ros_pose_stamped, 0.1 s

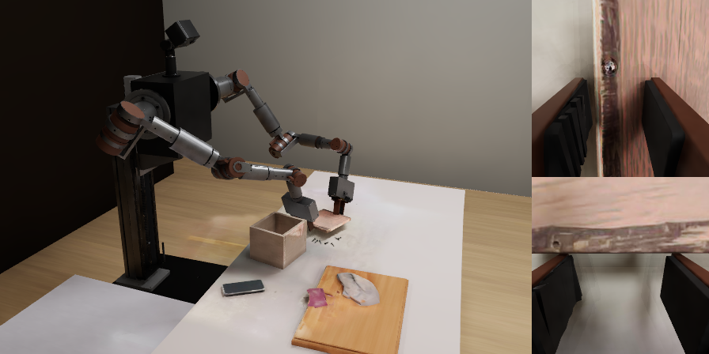R 462 135 41, 17 33 -93, 91 -41 2, 46. L 565 287 52, 2 -49 -87, -36 -82 45, 27. Camera 940 -1679 936, -32 88 -34, 94 34 0
right_pose: {position: {x: 0.4620, y: 0.1350, z: 0.0412}, orientation: {x: -0.823, y: -0.536, z: -0.164, w: 0.092}}
right_gripper: {position: 0.0456}
left_pose: {position: {x: 0.5652, y: 0.2874, z: 0.0518}, orientation: {x: 0.952, y: -0.175, z: 0.054, w: 0.246}}
left_gripper: {position: 0.0268}

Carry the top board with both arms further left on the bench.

right_pose: {position: {x: 0.4668, y: 0.1521, z: 0.0350}, orientation: {x: -0.815, y: -0.530, z: -0.199, w: 0.121}}
right_gripper: {position: 0.0464}
left_pose: {position: {x: 0.5717, y: 0.3016, z: 0.0473}, orientation: {x: 0.952, y: -0.173, z: 0.049, w: 0.248}}
left_gripper: {position: 0.0260}
